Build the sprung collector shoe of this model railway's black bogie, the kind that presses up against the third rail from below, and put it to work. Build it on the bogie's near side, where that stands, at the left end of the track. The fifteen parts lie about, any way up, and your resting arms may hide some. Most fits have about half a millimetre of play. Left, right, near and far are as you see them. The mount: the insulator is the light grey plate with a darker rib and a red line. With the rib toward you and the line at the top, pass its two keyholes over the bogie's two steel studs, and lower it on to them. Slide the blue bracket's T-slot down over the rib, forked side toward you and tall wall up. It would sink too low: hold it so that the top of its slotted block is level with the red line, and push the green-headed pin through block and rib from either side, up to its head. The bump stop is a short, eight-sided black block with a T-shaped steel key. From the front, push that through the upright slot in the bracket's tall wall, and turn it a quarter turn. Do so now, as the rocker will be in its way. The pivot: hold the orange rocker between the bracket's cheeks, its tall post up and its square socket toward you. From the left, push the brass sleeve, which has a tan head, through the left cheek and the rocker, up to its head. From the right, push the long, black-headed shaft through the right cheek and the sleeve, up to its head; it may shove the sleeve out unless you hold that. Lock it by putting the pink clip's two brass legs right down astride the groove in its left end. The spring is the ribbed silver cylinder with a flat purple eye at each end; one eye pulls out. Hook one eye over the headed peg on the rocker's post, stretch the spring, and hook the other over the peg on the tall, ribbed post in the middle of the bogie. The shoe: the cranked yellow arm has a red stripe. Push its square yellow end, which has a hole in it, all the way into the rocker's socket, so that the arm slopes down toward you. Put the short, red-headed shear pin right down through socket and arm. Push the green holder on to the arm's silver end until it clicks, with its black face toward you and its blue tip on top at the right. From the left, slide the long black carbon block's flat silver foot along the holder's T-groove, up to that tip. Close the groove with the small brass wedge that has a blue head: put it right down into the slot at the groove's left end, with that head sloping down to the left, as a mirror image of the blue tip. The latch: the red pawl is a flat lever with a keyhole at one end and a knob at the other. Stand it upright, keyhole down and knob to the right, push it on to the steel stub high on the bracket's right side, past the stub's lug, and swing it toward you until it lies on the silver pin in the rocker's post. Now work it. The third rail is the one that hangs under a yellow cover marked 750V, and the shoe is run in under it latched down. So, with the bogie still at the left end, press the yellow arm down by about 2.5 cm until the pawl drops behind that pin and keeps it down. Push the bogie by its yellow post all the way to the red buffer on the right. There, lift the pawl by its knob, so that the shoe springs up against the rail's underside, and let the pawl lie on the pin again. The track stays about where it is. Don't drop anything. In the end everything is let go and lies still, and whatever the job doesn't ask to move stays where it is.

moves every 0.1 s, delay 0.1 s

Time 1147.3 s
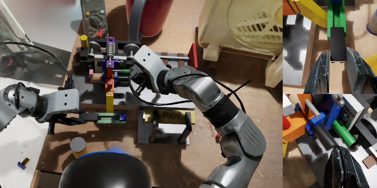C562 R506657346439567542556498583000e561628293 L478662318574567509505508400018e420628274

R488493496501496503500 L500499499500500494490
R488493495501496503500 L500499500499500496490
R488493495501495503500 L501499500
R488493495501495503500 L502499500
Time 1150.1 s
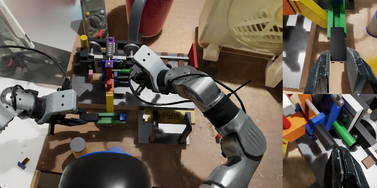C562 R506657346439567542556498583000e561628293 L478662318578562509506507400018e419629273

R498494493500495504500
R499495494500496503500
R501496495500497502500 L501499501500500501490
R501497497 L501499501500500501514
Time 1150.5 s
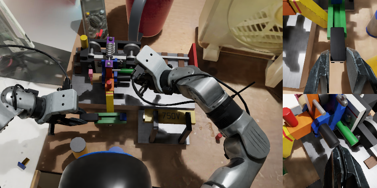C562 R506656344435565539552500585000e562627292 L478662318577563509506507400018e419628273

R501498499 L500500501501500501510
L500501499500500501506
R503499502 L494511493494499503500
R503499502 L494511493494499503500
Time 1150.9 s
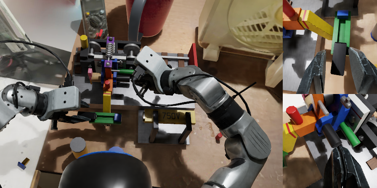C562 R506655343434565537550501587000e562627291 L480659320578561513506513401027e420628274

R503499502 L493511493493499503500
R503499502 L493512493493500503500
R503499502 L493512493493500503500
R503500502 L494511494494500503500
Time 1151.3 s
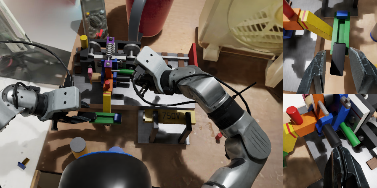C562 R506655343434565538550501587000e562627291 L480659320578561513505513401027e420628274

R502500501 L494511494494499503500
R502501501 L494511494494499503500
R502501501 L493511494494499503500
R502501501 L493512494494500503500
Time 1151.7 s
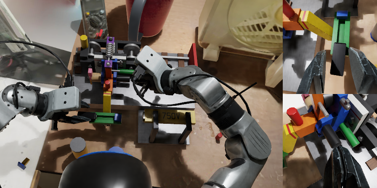C562 R506655343433564538550501587000e563627291 L480659320578561513506514401027e420628274

R502501501 L493512494494500503500
R502501501 L494511493494500503500
R502501501 L493512493493499503500
R502501501 L493512493493499503500
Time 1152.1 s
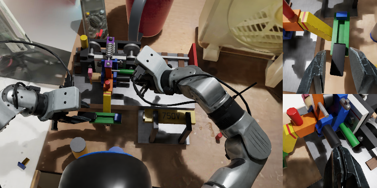C562 R506655343433564538550501587000e563627291 L480659320579561513505514401027e420628274

R502501501 L493512494493499503500
R502501500 L493512494493499503500
R502501501 L489513494493499503500
R502501501 L486513494493500503500
R502501501 L483512495492498505500
R502501501 L481512496491495506500
R502501501 L481513496490494507500
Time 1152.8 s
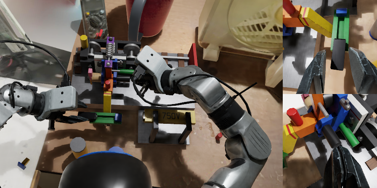C562 R506654343433564538550501587000e563627291 L478659320578561512506513401027e419628273

R502501500 L481513495489493507500
L483512495489494506500
L483512494489494506500
L486513494489495505500
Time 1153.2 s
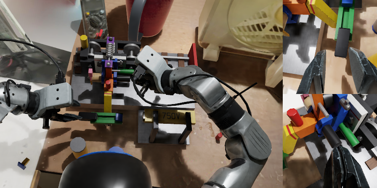C562 R506654343434564538550501586000e563627291 L474659321574565515512510401027e419626272

L485513494489494506500
L484513494489494506500
L485513493489495505500
L488513493490496504473
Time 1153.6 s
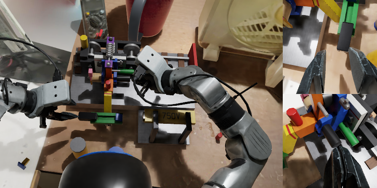C562 R506655343434564538550501586000e563627291 L472659321571569516516507402027e419625272

L490512493492497503473
L492512493492498502487
L493512492492499502500
L493512492492499502500
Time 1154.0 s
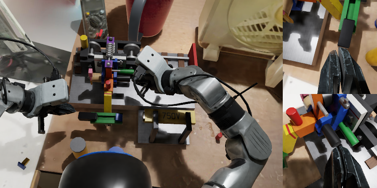C562 R506655343434564538550501586000e563627291 L471659322570569517518505402000e419625272

L493512492493499502500
L493512493493499502500
L493512492493499502500
L493512492492499503500
L493512492492499503500
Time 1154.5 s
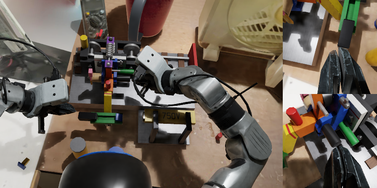C562 R506655343434564538550501586000e563627291 L471659322570569516518505402000e419625272

L492512492492498503500
L492513493493498502500
L492513492493499502500
L493512492493499502500
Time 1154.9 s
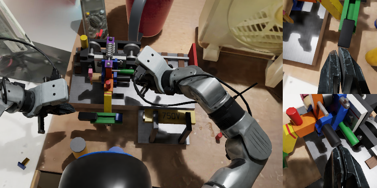C562 R506655343434564538551501586000e563627291 L471659322570569516518505402000e419625272

L493512492493499502500
L493512492492499503500
L493512492492499503500
L493512492492499503500
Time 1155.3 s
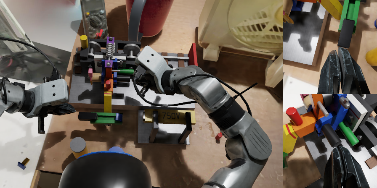C562 R506655343434564538551501586000e563627291 L471659322570569516518505402000e419625272

L492513493493498502500
L492513493493498502500
L494509495495499502500
L495508495495499502500
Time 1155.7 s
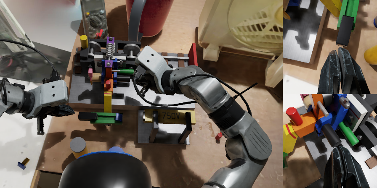C562 R506655343434564538551501586000e563627291 L470660321570570515518503402000e419625272

L495508495495499502500
L495508495495499502500
L496507496496499502500
L496507496496499502500
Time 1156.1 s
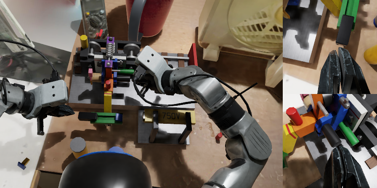C562 R506655343434564538551501586000e563627291 L470660321570570515518503402000e419625272

L496507495496500501500
L496507495496500501500
L496507495496500501500
L495507496496499502500
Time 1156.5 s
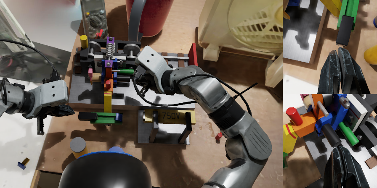C562 R506655343434564538551501586000e563627291 L470660321570570515518503402000e419625272

L495508496496499502500
L495508496495499502500
L495507495495499502500
L495507495495499501500
L495507496496499501500
L495507496496499502500
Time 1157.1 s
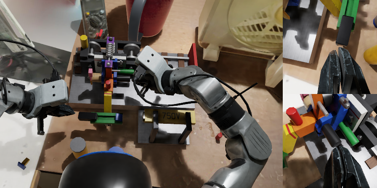C562 R506655343434564538551501586000e563627291 L470660321570570515518502402000e419625272

L495507496496499502500
L495508496496499502500
L495508495496499501500
L495508495496499501500
L496507495496499502500
L496507495496500502500
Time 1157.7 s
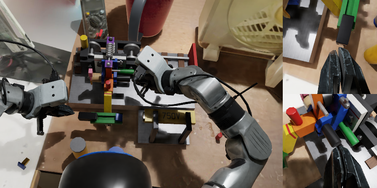C562 R506655343434564538551501586000e563627291 L470660321570570515519503402000e419625272

L496507495495500501500
L496507495495500501500
L496507495496499501500
L495508496496499502500
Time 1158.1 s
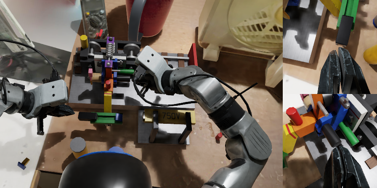C562 R506655343434564538551501586000e563627291 L470660321570570515518502402000e419625272

L496508495496499502500
L496507495496500501500
L496507495496500502500
L496507495496499502500
L496508495496499502500
L496508495495499501500
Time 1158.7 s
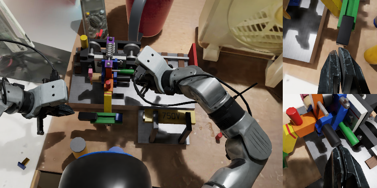C562 R506655343434564538551501586000e563627291 L470660321570570515518503402000e419625272

L495507496495499501500
L496507495495500501500
L496507495496499501500
L496507496496499502500
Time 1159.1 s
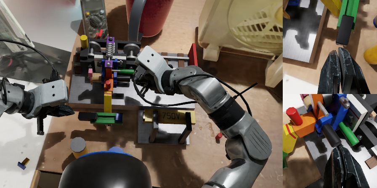C562 R506655343434564538551501586000e563627291 L470660321570570515518502402000e419625272

L496507495496500502500
L496507495496500501500
L496508495496500501500
L496508495496499501500
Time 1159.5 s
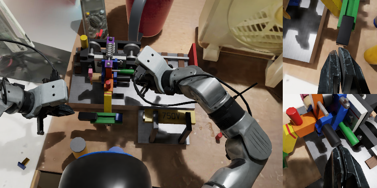C562 R506655343434564538551501586000e563627291 L470660321570570515518503402000e419625272

L495507495496499502500
L496507495495499502500
L496507495495499502500
L496507495496499501500
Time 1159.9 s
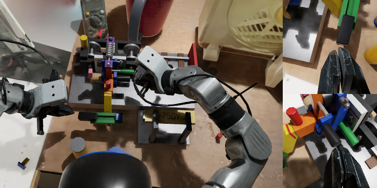C562 R506655343434564538551501586000e563627291 L470660321569570515519503402000e419625272

L496507495496500501500
L496507495496500501500
L496507495496500501500
L496507495496500501500
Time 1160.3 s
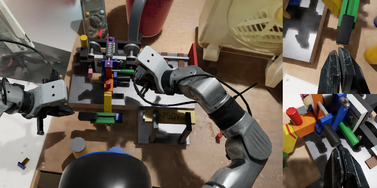C562 R506655343434564538551501586000e563627291 L470660321570570515519503402000e419625272

L496507495496500502500
L498509494495499502500
L499511492493499503500
L501513491493499503500
